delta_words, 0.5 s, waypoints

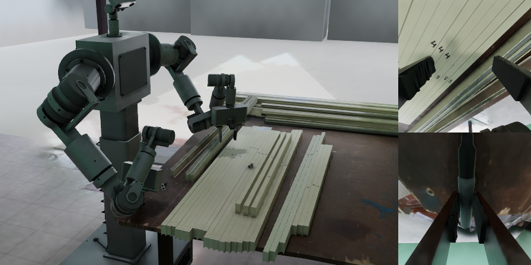R -244 875 1541, -14 96 -24, 89 2 -45, 15. L 139 762 2007, -4 100 9, -93 -1 -36, 72. Camera 909, 0 34 94, 100 0 0

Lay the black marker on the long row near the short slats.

R right 70 up 70 away 40 tipaway 1 tipright 1 close 15 L right 0 tipaway 0 open 1
